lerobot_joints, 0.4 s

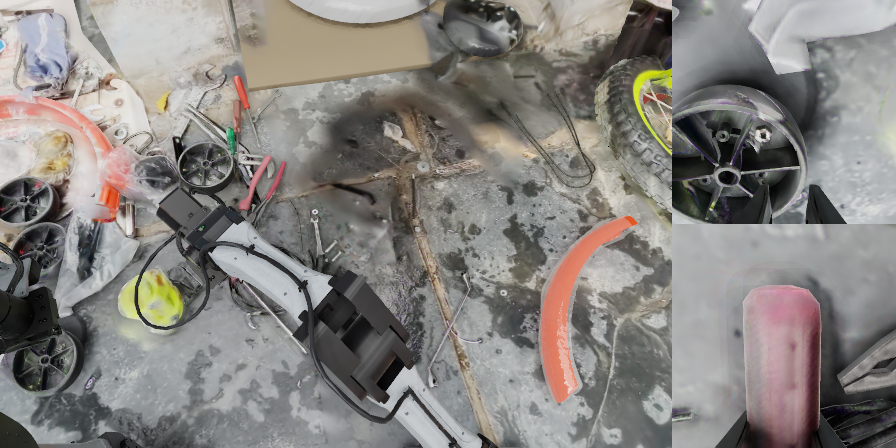R joints 50 139 116 -52 2 6, 346 153 25, 19 18 -97, 70 -72 0, 25. L joints 38 91 62 -62 0 14, 209 408 85, -1 -2 -100, 39 -92 1, 18. Camera 51 -50 859, 40 0 -91, -1 -100 0
{"right_j1.pos": 50.2, "right_j2.pos": 138.8, "right_j3.pos": 116.2, "right_j4.pos": -52.5, "right_j5.pos": 1.6, "right_j6.pos": 5.5, "right_grip.pos": 26, "left_j1.pos": 37.6, "left_j2.pos": 90.7, "left_j3.pos": 61.7, "left_j4.pos": -62.0, "left_j5.pos": 0.3, "left_j6.pos": 14.5, "left_grip.pos": 19}

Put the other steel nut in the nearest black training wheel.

{"right_j1.pos": 50.1, "right_j2.pos": 136.8, "right_j3.pos": 123.7, "right_j4.pos": -62.1, "right_j5.pos": 1.8, "right_j6.pos": 6.0, "right_grip.pos": 0, "left_j1.pos": 24.1, "left_j2.pos": 90.7, "left_j3.pos": 65.7, "left_j4.pos": -61.1, "left_j5.pos": 1.5, "left_j6.pos": 5.5, "left_grip.pos": 37}
